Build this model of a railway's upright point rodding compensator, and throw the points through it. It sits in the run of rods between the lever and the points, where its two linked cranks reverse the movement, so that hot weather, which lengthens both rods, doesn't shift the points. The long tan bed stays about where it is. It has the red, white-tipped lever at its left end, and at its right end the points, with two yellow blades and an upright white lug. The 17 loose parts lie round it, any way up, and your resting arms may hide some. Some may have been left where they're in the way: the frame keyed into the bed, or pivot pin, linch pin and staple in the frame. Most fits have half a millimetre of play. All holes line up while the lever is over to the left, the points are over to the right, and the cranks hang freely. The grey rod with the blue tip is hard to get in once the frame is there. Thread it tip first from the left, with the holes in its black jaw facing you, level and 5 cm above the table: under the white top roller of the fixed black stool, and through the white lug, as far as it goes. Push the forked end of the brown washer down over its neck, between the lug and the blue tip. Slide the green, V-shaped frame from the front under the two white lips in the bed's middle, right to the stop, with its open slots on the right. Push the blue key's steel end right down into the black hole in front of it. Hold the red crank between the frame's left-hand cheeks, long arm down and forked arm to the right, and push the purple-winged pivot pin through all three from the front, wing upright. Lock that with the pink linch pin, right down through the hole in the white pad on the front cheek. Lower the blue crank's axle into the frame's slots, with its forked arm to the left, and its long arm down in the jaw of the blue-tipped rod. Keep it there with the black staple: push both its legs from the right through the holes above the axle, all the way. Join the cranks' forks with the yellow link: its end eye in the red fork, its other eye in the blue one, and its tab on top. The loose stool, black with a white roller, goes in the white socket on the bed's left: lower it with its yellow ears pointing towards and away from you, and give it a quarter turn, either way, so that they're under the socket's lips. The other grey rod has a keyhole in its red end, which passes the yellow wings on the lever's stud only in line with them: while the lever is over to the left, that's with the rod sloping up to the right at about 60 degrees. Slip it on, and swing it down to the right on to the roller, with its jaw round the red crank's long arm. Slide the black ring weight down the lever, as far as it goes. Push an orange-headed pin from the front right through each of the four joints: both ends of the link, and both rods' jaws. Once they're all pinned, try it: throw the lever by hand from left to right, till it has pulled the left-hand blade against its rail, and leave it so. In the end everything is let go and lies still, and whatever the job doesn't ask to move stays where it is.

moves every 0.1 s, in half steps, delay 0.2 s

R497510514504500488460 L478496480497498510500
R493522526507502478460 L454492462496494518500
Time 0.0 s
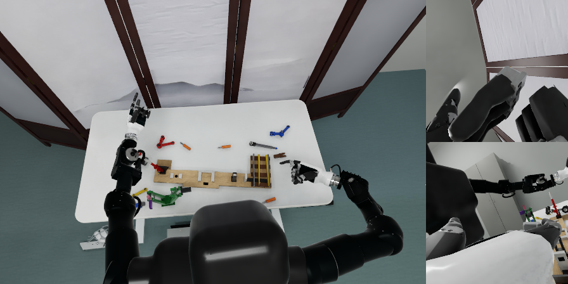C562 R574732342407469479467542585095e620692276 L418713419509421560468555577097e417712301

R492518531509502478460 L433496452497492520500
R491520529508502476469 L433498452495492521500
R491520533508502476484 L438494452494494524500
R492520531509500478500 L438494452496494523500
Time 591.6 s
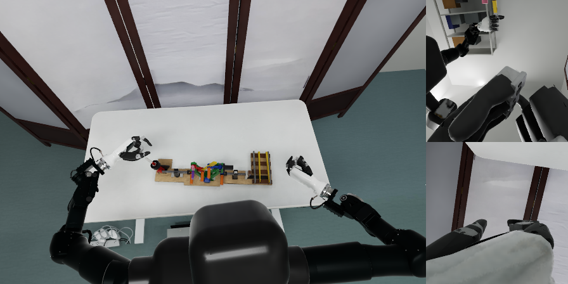C562 R580732352511533594402519505026e623673263 L435722362599484494505492600023e387709271

L460558506497494527500
L462554506496494525500
L472530506499496515500
L481528505500498513500
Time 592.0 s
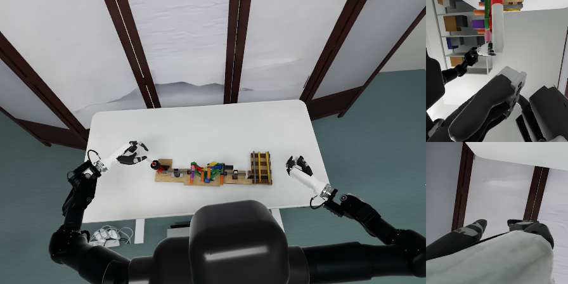C562 R580732352511533594402519505026e623673263 L430733362600499498502495600023e387708272

L482530504500498511500e507512502
L486530503499498509500e507514502
L490528502498498507500
L491522503498498507500
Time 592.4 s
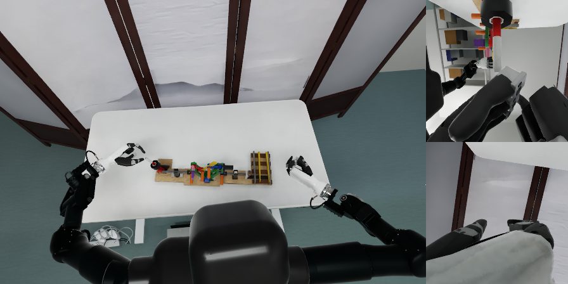C562 R580732352511533594402519505026e623673263 L425740363600509499501495600023e387709272

L492516503498498507500
L492512503
L492512503499498504500
L492512503
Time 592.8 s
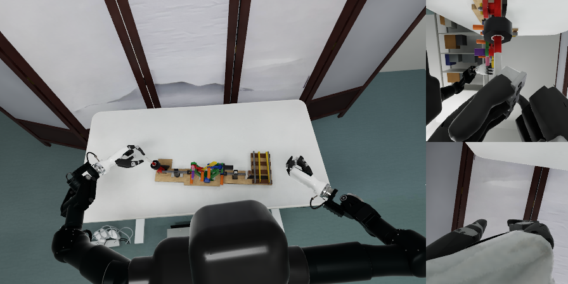C562 R580732352511533594402519505026e623673263 L424744363599513500500497600023e388710273

L494514502499500504500
L494512502
L497500503
L499498503
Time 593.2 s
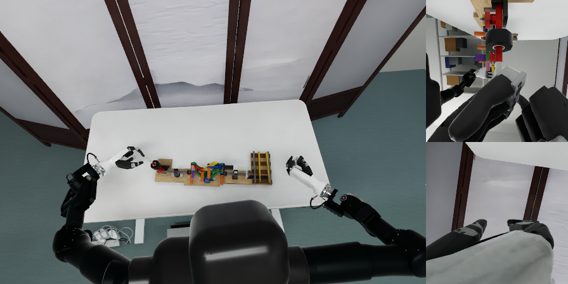C562 R580732352511533594402519505026e623673263 L423747363599515500500498600023e388710273

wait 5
L507500502
L515502501
L518502498
L516504496
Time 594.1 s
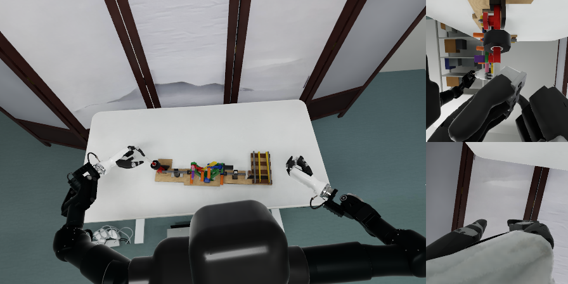C562 R580732352511533594402519505026e623673263 L425746364599516500500497600023e388710273

L512504498
L513504500
L516502498
L516502498
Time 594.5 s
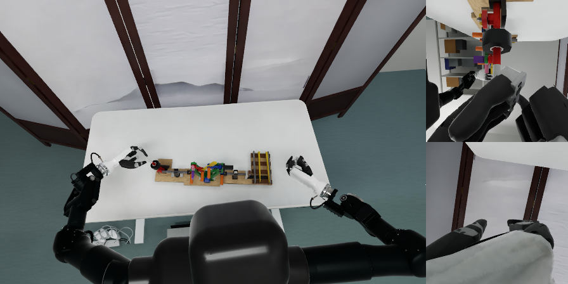C562 R580732352511533594402519505026e623673263 L427747363599516500500497600023e388711272

L508502497
hold
hold
hold
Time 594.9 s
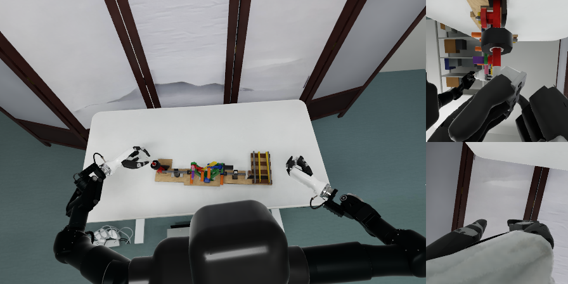C562 R580732352511533594402519505026e623673263 L429747363599516500500497600023e388711272

L500502500500498500474
L500502500500498500474
hold
hold
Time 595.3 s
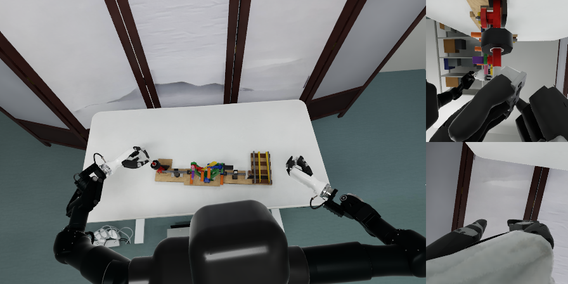C562 R580732352511533594402519505026e623673263 L429747363599516501500497600009e388712272

hold
hold
hold
hold
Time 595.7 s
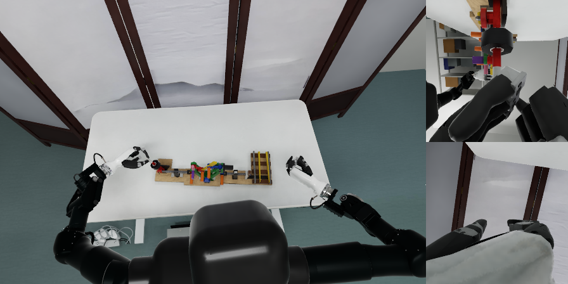C562 R580732352511533594402519505026e623673263 L429747363599516501499497600009e388711271

hold
L515496499501500515497
L529492498501500527497
L535492498501502532497
L533494498500502530497
L535496498501500532497
L535498498503500531497
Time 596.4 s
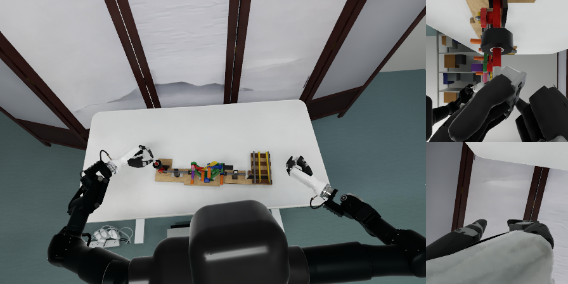C562 R580732352511533594402519505026e623673263 L436746363594535501500497600009e386708269

L535500498503502531497
L535500498501502532497
L538502499501502532497
L540504498502502529497
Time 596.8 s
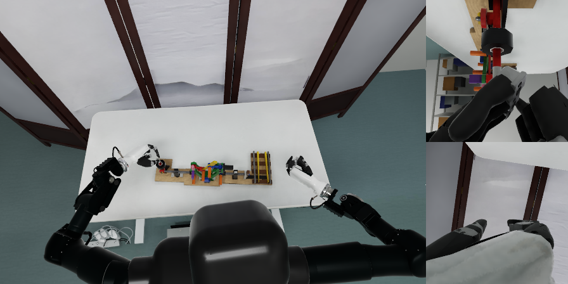C562 R580732352511533594402519505026e623673263 L443746363583555502500496600009e386707271

L527502499502502516497
L523504498501502515497
L525506499500502517497
L525506499500502517497
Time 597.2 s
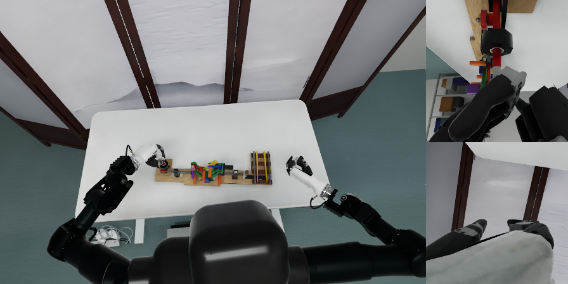C562 R580732352511533594402519505026e623673263 L448747363575566503501495600009e387707274

L519504499500502511497
L515504499499502509497
L515504499499500509497
L515504499501500508497
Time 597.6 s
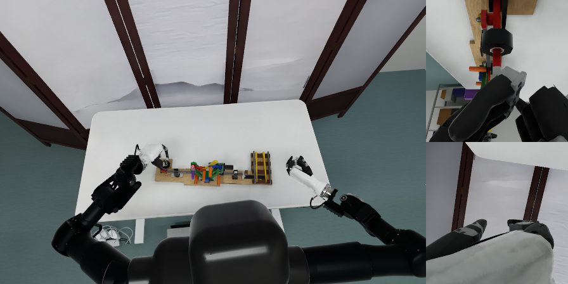C562 R580732352511533594402519505026e623673263 L452748363568574502502495600009e389707278

L515504499501502508497
L515506499499502509497e506490517
L515504499499502509497e507488519
L508502499
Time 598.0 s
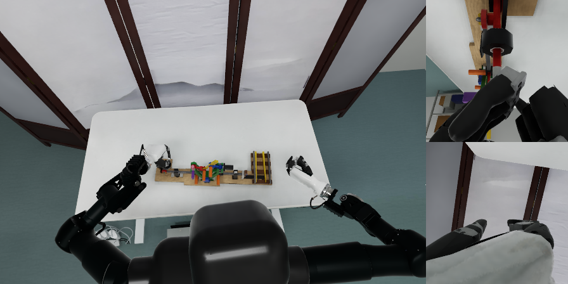C562 R580732352511533594402519505026e623673263 L454749362563578503502495600009e391708280

L504500501
hold
hold
L506502500501500502497
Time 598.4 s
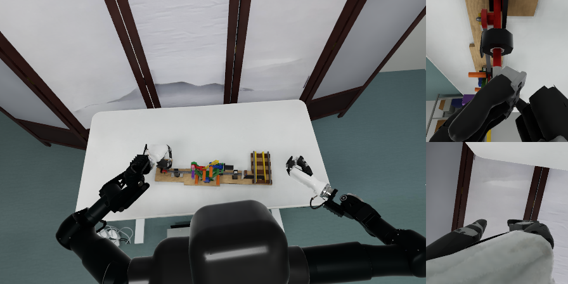C562 R580732352511533594402519505026e623673263 L455749362561579502503495600009e392706283

L508504499501500504497
L508504499500500506497
L509504501500502506497
L506502500
L504502501e498488507
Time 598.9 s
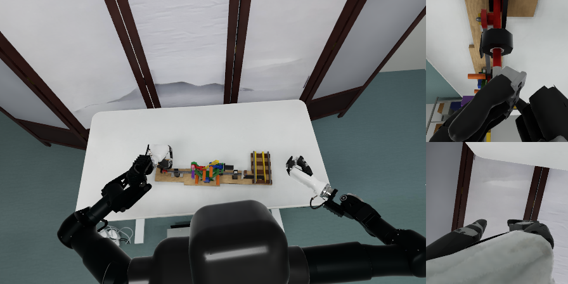C562 R580732352511533594402519505026e623673263 L456750362558581503503495600009e392706283

L504502501e498488505
hold
hold
hold
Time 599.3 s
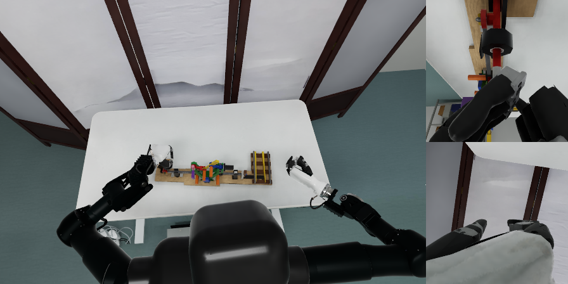C562 R580732352511533594402519505026e623673263 L456750362557582502503495600009e392703285

L506502500499500503497
L508504499499500504497
L504500501e498432524
Le501464515
L504500501
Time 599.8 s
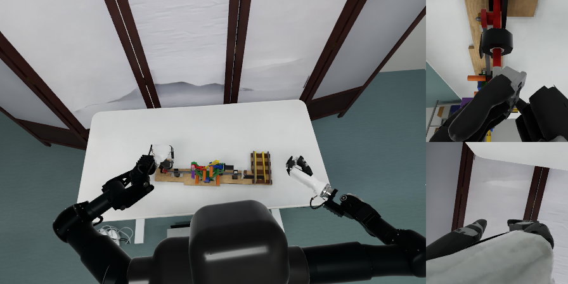C562 R580732352511533594402519505026e623673263 L457750362556583503503495600009e392698287

L504502501
L506502500
L506502500
L506502500
L506502500
L506502500
L506502500
L506502500
L506502500
L506502500
L502500499500500500527
L500500500500500500527
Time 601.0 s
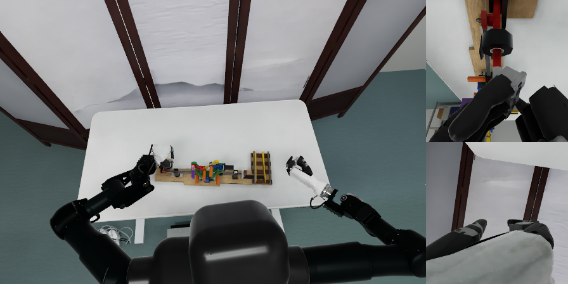C562 R580732352511533594402519505026e623673263 L457750362555584503503495600008e392694288

L501498502500500500513
L501496502
L494478502
L489460504
